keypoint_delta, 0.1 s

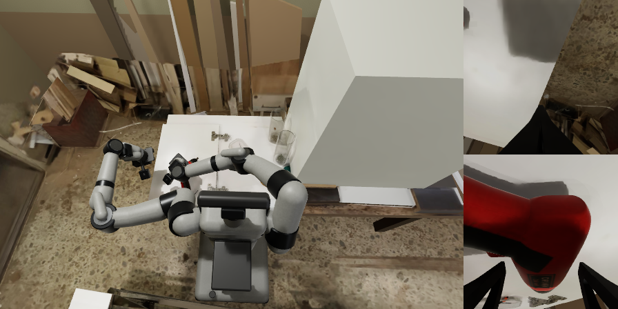R -232 1151 532, 15 93 32, -74 -11 67, 69. L -404 1102 539, 10 98 18, -96 15 -23, 0. Camera 1196, 0 89 46, 100 0 0

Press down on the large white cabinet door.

R496458487502500495497499503 L500500500500500500500500500
